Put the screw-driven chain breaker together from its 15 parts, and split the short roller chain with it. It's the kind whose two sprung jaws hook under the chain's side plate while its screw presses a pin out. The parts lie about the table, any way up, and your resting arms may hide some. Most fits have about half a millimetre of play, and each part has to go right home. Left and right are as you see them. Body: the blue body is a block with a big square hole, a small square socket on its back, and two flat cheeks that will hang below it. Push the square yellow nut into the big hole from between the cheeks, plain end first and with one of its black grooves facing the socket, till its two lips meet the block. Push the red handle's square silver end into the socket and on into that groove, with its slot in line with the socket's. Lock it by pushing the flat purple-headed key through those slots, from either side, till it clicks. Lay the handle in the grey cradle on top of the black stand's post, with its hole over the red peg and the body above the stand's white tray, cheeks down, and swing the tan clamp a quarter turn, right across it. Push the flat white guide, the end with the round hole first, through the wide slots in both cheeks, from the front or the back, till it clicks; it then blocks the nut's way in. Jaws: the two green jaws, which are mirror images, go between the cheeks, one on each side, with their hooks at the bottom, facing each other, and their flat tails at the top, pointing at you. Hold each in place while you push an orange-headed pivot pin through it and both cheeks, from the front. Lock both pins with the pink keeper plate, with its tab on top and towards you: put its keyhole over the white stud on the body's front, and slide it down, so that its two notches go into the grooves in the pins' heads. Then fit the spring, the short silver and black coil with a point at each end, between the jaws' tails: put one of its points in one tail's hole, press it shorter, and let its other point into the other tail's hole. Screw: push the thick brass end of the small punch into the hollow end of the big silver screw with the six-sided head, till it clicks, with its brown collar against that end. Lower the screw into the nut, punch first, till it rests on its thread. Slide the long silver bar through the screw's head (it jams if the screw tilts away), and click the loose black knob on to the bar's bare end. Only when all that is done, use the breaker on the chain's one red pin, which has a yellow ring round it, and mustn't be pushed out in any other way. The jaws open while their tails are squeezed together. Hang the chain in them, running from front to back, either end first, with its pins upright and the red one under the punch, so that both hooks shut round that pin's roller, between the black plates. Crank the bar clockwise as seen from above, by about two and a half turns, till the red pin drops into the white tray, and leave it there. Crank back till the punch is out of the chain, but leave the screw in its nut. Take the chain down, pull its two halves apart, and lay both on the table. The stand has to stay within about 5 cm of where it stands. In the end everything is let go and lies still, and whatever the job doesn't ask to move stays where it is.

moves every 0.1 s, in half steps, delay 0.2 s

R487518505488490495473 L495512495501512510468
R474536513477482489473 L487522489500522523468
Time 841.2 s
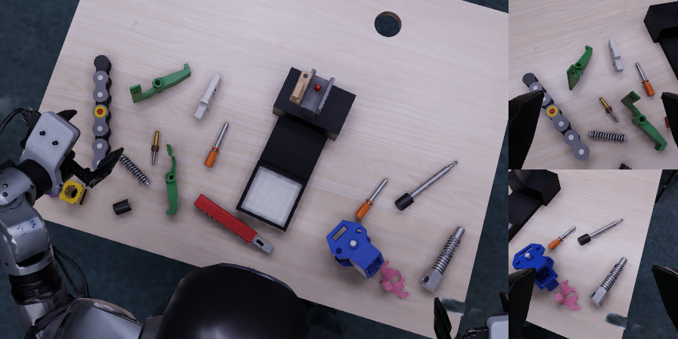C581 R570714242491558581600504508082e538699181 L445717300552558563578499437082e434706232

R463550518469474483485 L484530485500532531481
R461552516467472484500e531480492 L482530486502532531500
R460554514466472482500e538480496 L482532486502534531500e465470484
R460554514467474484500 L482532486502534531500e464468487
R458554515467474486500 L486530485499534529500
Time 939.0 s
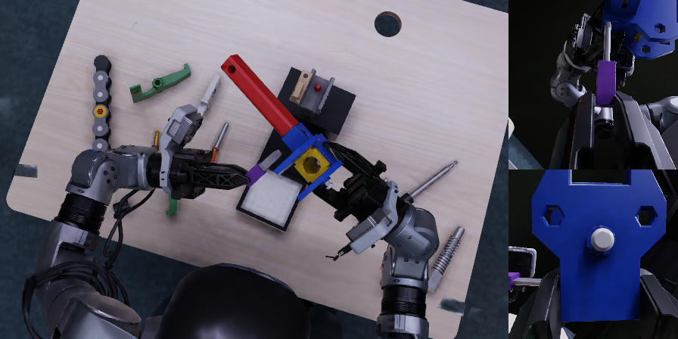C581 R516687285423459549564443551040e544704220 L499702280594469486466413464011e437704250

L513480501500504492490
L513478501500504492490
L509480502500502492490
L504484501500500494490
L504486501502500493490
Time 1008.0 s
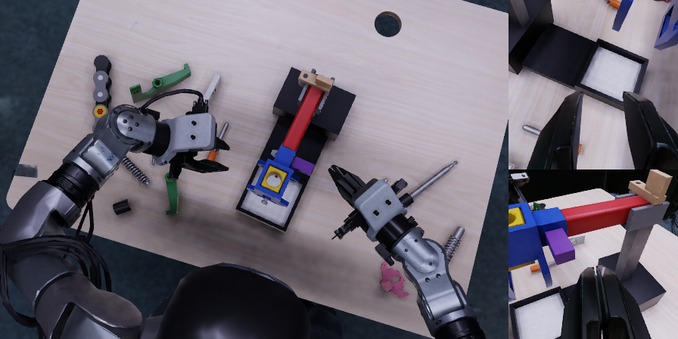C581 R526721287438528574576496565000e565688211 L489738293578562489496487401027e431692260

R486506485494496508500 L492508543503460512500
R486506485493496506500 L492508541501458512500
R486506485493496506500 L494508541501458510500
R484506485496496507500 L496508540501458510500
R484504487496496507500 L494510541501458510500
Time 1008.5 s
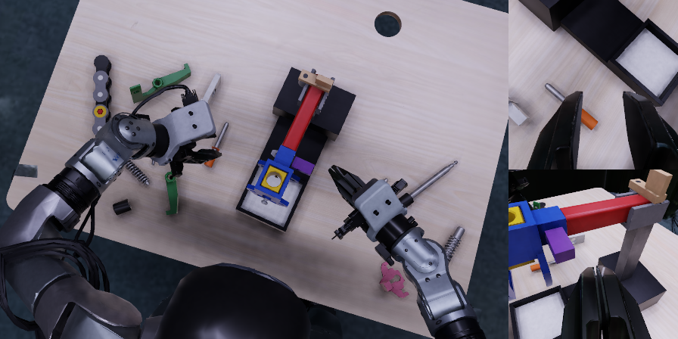C581 R526721287439528574576496565000e565688211 L485744300568573510529486405027e431693259

R486504487496496507500 L493510539501458510500
R488506486494496508500 L492508543501458510500
R488506486493496506500 L491508546501458512500
R488506486495496505500 L489510546501458512500e536524505
R488506486495496505500 L488510544501458512500e540524504
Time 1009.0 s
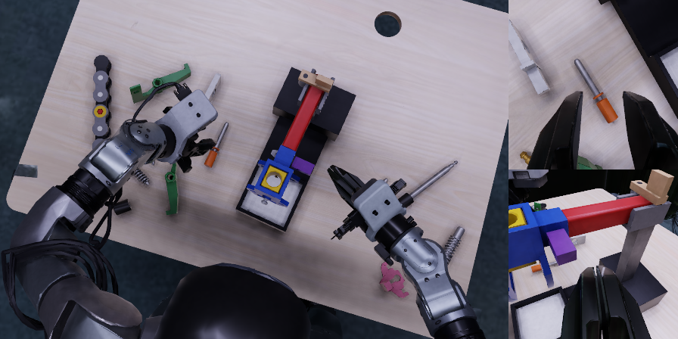C581 R526721287438528574576496565000e565688211 L481750305552581526558488420027e435696259

R486504487496496507500 L485506545503462514500
R486504487496496507500 L488498540505472511500
R486506487496496507500 L492498535506476507500
R486506487496496507500 L498496532505478505500
R486506487496496507500 L500496531507480502500
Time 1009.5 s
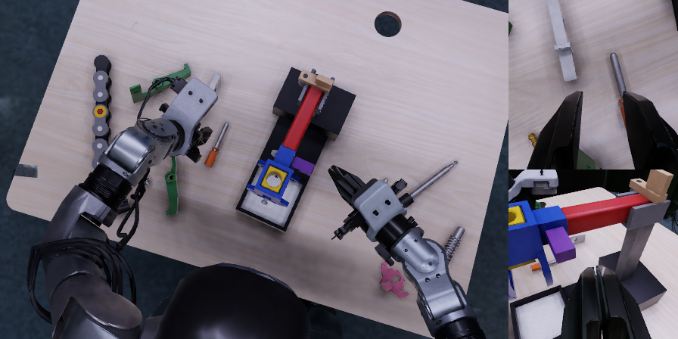C581 R526721287438528574576496565000e565688211 L478755310534587534578493438027e442700260

R486504485496496507500 L502492531507484502500
R486504485494496508500 L505490528506488500500
R484506485494496508500 L505490528506490500500
R484506485494494508500 L504490526506490500500
R484506485496494507500 L504492526507488502500
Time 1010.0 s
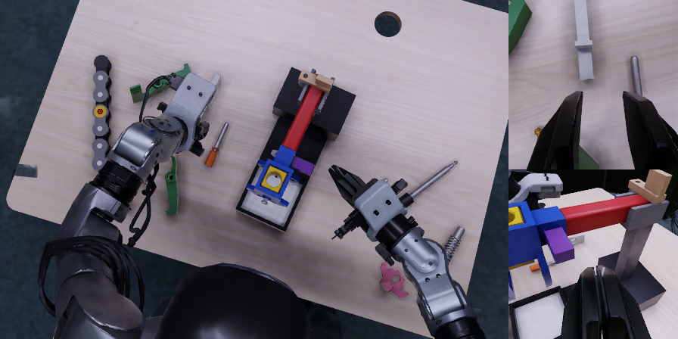C581 R526721287439528574576496565000e565688211 L476758313525590537585497448027e445701261

R486504485496496507500 L506490525508490500500
R486504487496496507500 L508486523508494498500
R486504487495496505500 L508484523510498498500
R486504487495496505500 L514482521509500496500
R486504487496496507500 L514482521509500496500
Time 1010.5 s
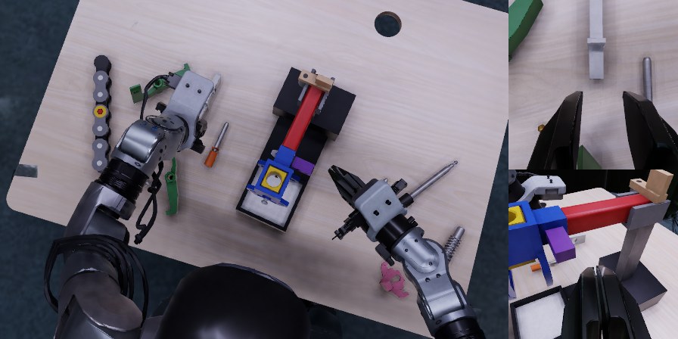C581 R526721287438528574576496565000e565688211 L474759314520591537589499454027e447701262

R484504485496496507500 L514482521509500496500
R484504485496496507500 L514482521509500496500
R486504485494496508500 L516482521509500496500
R486504485494496508500 L514482521509500496500
R484506485494496508500 L511484518508500498500
R486506485496496507500 L510486516508500498500
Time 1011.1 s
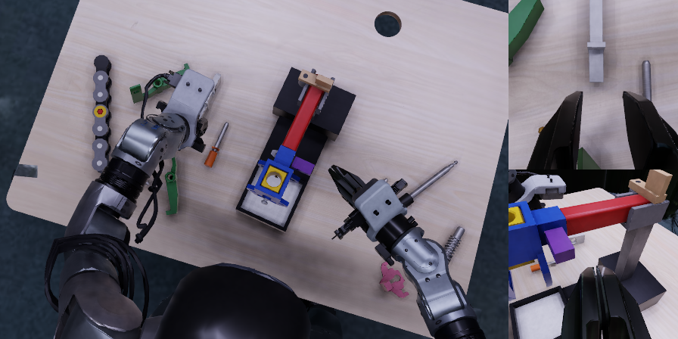C581 R526721287438528574576496565000e565688211 L475759314521590538589499454027e448701262

R486506485496496507500 L508488515508500498500
R486504485496496507500 L509488512505500497500
R486506487493496506500 L509488512505500497500
R486506487493496506500 L509490512505500497500
R486506485493496506500 L509490512505500497500
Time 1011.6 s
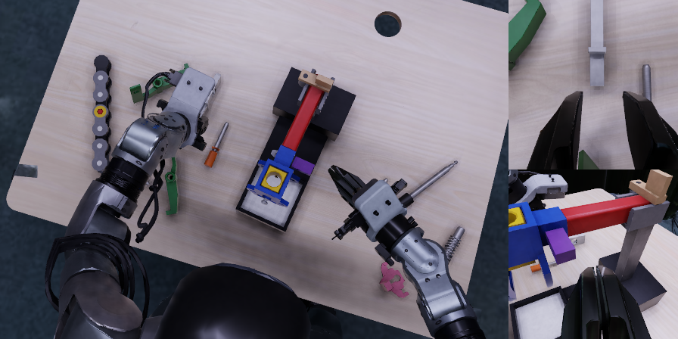C581 R526721287438527574576496565000e565688211 L475758315520590539589500454027e448701262

R484504485496494507500 L509490510505500497500
R484504487496494507500 L509488512505500497500
R486504487496496507500 L509488512505500497500
R486504487496496507500 L509488512505502497500
R486504487496496507500 L509488512505502497500
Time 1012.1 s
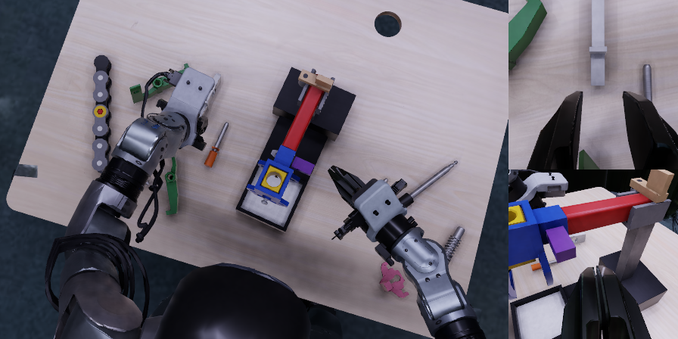C581 R526721286438528573576496565000e565688211 L475758315520590539589500454027e448701262

R486504487496496507500 L509488512505500497500
R486504487496496507500 L507488513506500499500
R486504487496496507500 L507488513506500499500
R486504487496496507500 L509488512505500497500
R486506487496496507500 L509488512505500497500
R486506487496496507500 L509488512505500497500
R489504488495498505500 L509488512505500497500
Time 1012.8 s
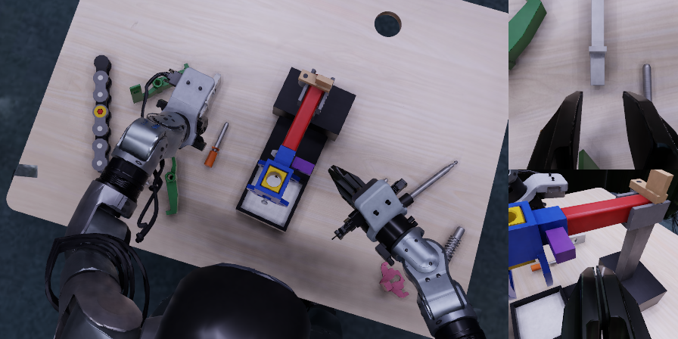C581 R526721286438528573576496565000e565688211 L475758315520590538589500454027e448701262

R491504488495498505500 L509488512505502497500
R489504488495498505500 L509488512505502497500
R489504490495498505500 L509490510505500497500
R489504490495498505500 L507492511
R491504490495498505500 L506492509
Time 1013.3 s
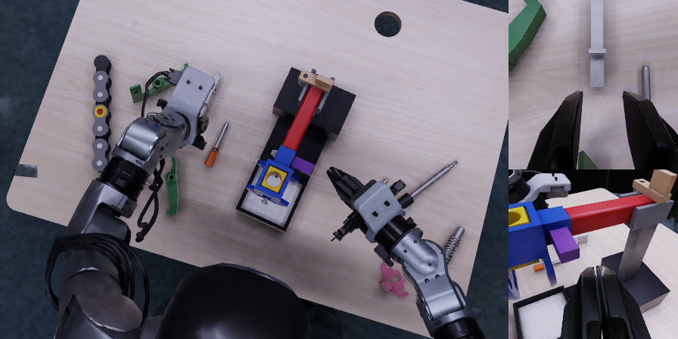C581 R526721286438528573575497566000e565688211 L475758315521590539589499454027e448701262

R491504490495498505500 L506492509
R491504490495496505500 L506492507
R491504490497496505500 L506494507
R491504490497498505500 L506494507
R492502492 L506494507
R492504492495498505500 L506494507
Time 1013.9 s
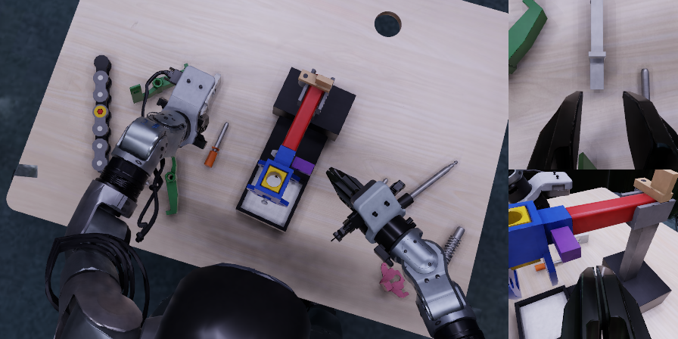C581 R525721286437528573575497566000e565688211 L475758316521589539589499454027e448701262

R489504490495496505500 L506494507
R489504490495496505500 L506494507
R492504492 L506494507
R492504492 L505494505
R492504492 L505494505
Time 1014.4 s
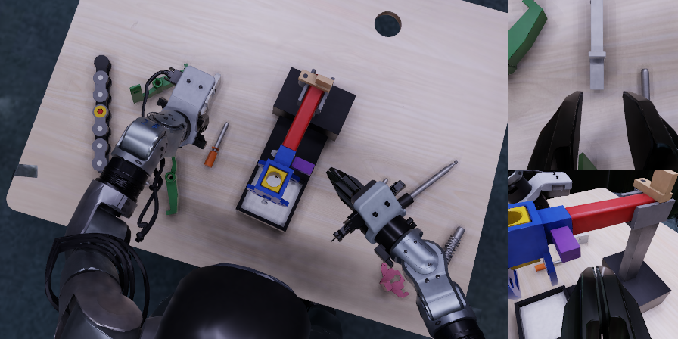C581 R525721286437528573575498566000e565688211 L475758316521589539589499454027e448701262

R492502492 L505496505
R490502492 L503498503
R490502492 L503498503
R490502492 L502498501
R490502492 L502498501
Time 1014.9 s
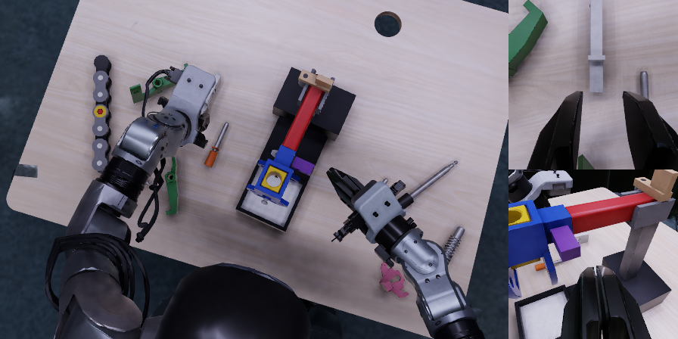C581 R526721286437528573575498566000e565688211 L476757316521589540589499454027e448701262

R490502492 L502498501
R492502494 L502498501
R492502494 L502498501
R492502494 L502498501
R492502494 L502498501
R494502493 L502498501
R494502493
R495500495
R495500495
R495500497
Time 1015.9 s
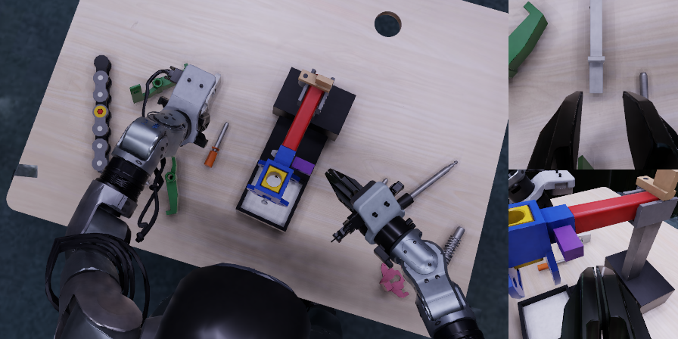C581 R525721285437528572575499566000e565688211 L476757316522589541589499454027e448701262

R497502497
R497502497
R497502497
R489504497500500500500
R481504499
R475504498
R474502496
R477500498
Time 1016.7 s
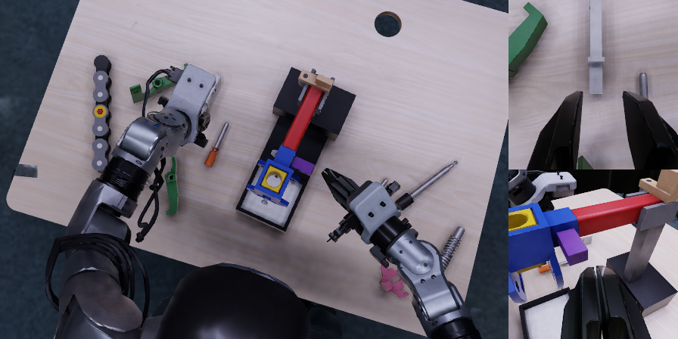C581 R523722286437527573575499566000e564689211 L476757316522589541589499454027e448701262

R479500499
R482498501
R481494499502496501500
R485494498
R487496497
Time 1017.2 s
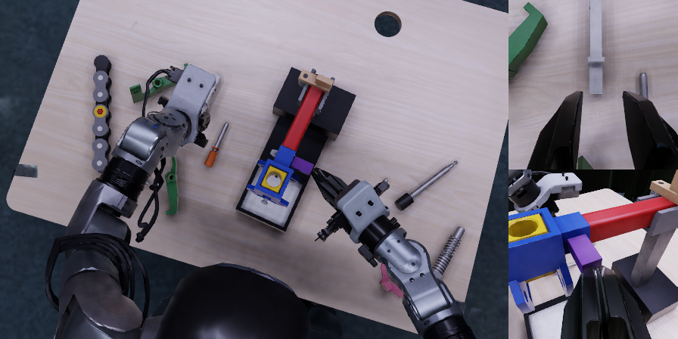C581 R520722286437528573575499566000e564690212 L476757316522589541589499454027e448701262

R495498495500498502500
R500500494
R504500493499500502500
R505502495
R509502494
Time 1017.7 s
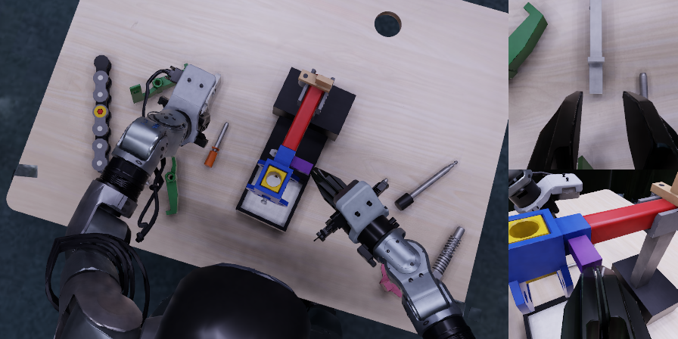C581 R520721286437527573575498566000e564690212 L476757316522589541589499454027e448701262

R509500494
R511500493
R511500495
R509502496
R505500497
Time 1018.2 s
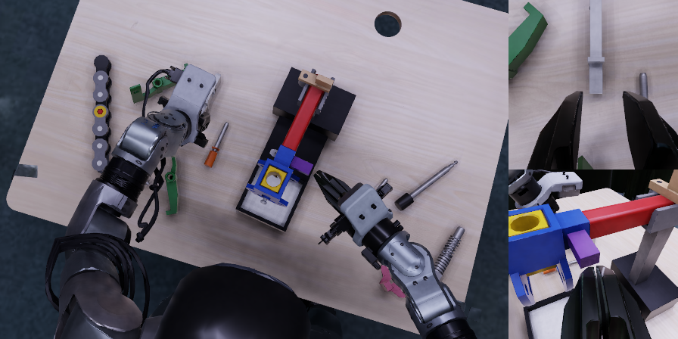C581 R521722285437528572575499566000e564689211 L476757316522589541589499454027e448701262

R503500497
hold
hold
hold
hold
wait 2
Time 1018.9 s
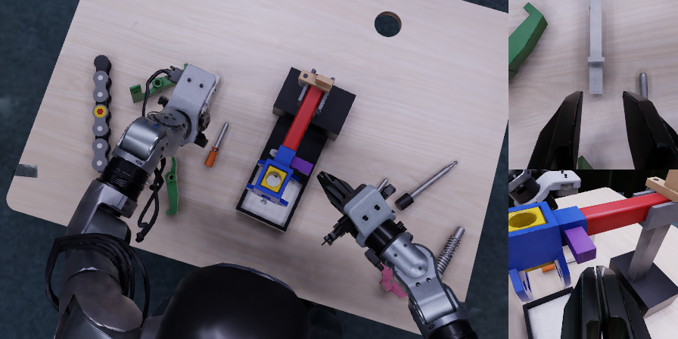C581 R522722284437528572575499566000e564689210 L476757316522589541589499454027e448701262

hold
L499516504
L499530511498498500500
L496530507
L491532506
L495530505
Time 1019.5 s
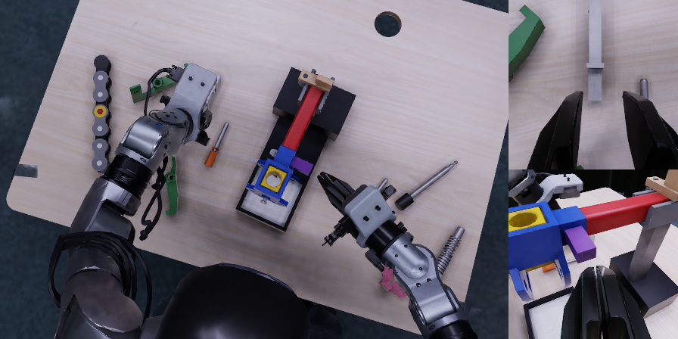C581 R522722284437528572575499566000e564689210 L477759318522589541589498455027e450701263

L497530505499498502500
L493520504
L495518503
L497516503
L499518504
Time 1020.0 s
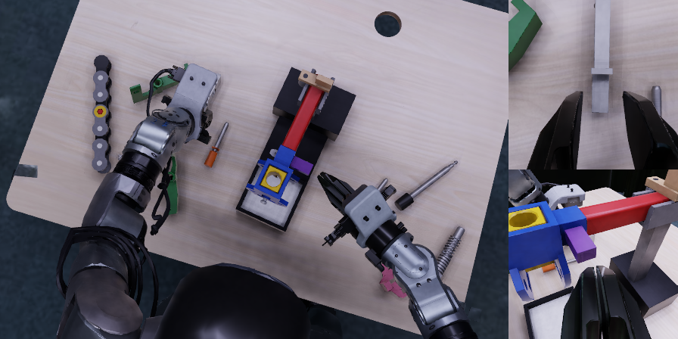C581 R522722284437528572575499566000e564689210 L476764319521589541590498457027e453700265

L497516503
L499516502
L497516503
L496512501
L493510498
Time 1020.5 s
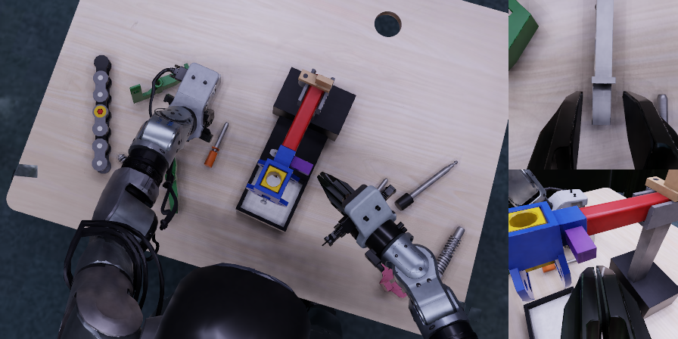C581 R522722284437528572575499566000e564689210 L477767320522589541590498457027e457699267

L495504497499502502472
L495504497499502502472
L498502499499502502486
L498502499499502504489
L498502499501502504489
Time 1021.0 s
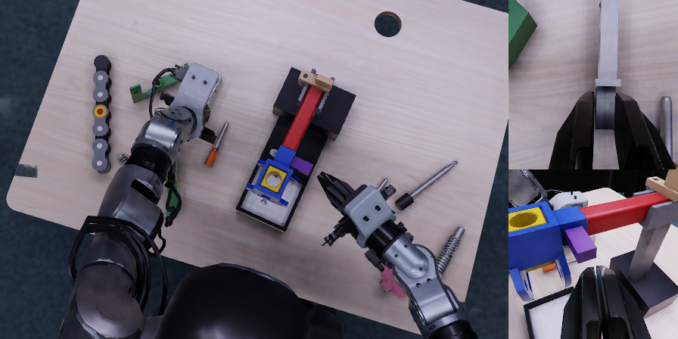C581 R522722284437528572575499566000e564689210 L477768320521589540590498457012e459698268

L498502499500502502489
hold
L495502497
L496502499
L496502499
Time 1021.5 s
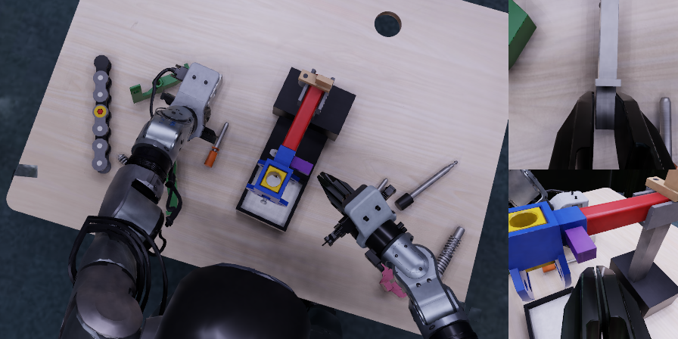C581 R522722284437528572575499566000e564689210 L477768321521589540590498457012e459698268

L495502497
hold
L496502499
L493504498
L493504498
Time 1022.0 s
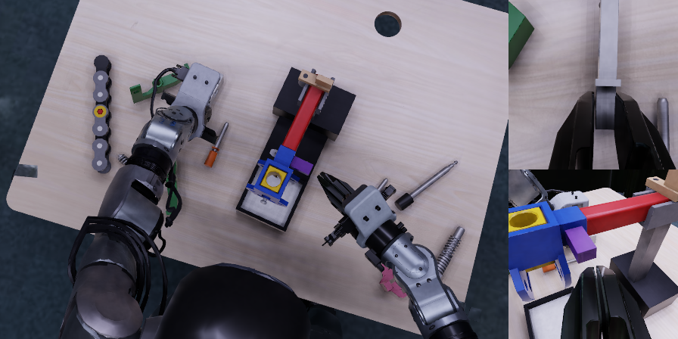C581 R522722284437528572575499566000e564689210 L478768321522589541590498456012e459698268

L496502499
L496502499
L496502499
L496502499
L496502499
L498502499
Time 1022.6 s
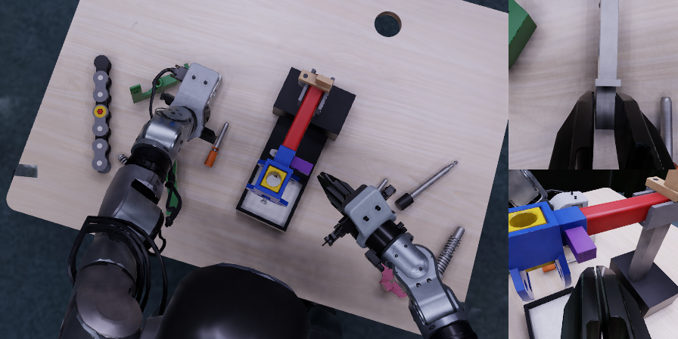C581 R522722284437528572575499566000e564689210 L477768320522589541590498457012e459698268

hold
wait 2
R500506477500504502500 L500488500
R502510452501510506500 L502474501
R488514437506516507500 L504462501
R470512438510520506500 L506458500
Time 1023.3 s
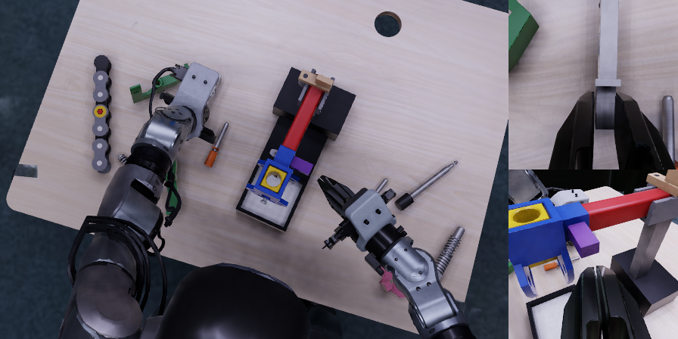C581 R523723282438528573577501564000e564689208 L476767321520589540590499456012e458698268

R465508451509516504500 L506466500
R460510446509516504500 L498456499497498488490
R458516440507520504500 L490448494494498483490
R460514446507516504500 L489450497496498483490
R467510459507510502500e466514463 L496440493492500477490
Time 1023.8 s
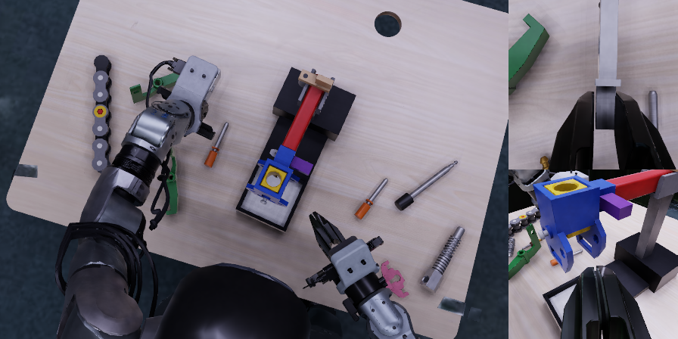C581 R519727269450522584586502551000e560691196 L476759321522589540590498456012e452698266

R473508466504506501500 L487430491489500472490
R477514467500506502500 L479422491488500470490
R484508479 L486422485488500468490
R486506485 L487420481487500466490
R486506487 L483418482487500466490
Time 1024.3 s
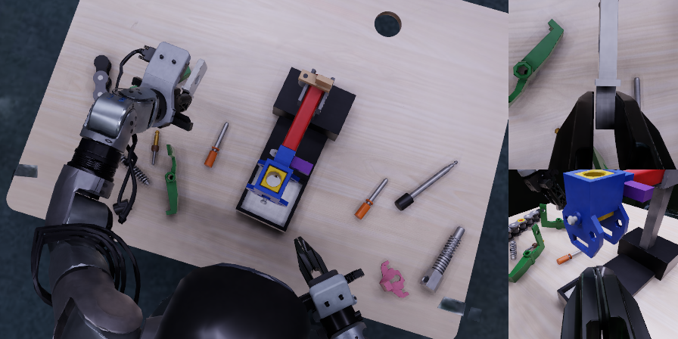C581 R514728262458518589591501542000e554694189 L471746319535587534588481457012e442695266

R487506489 L487418472487500466490
R487506489 L493422463488500468490
R487506489 L495418456488500468490
R486508487 L497440472494500477490
R487506489 L497446466493498473490
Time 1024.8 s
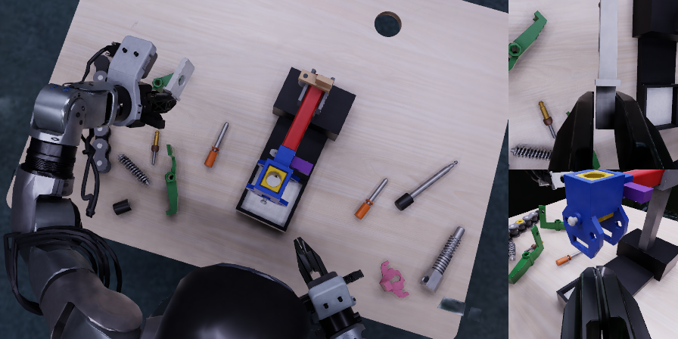C581 R514728262458517589591501542000e554694189 L468731313553581526582459460012e434690264

R489506490 L500446452489498466490
R492504492 L504450443485498458490e462494462
R492504492 L511456446487500458490e463494460
R492504492 L520470448487500456490
R492504492 L527474450488498452490
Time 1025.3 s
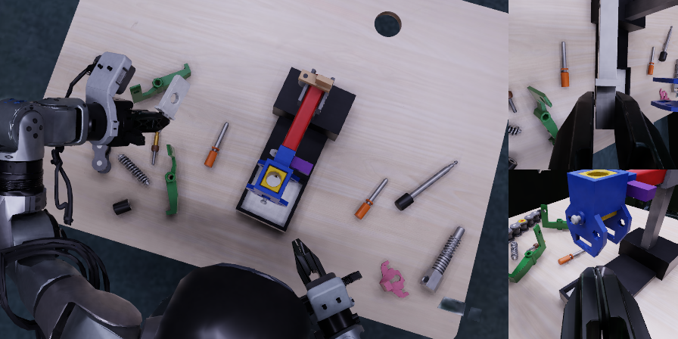C581 R514728262458517589591501542000e554694189 L467722303569570518571438467012e428690259

R492504492 L524478449486498452490
R495502495 L522478447488498453490e479506450
R495502497 L520480448488498453490e477502450
L521482445486498454490
L524480449486498452490
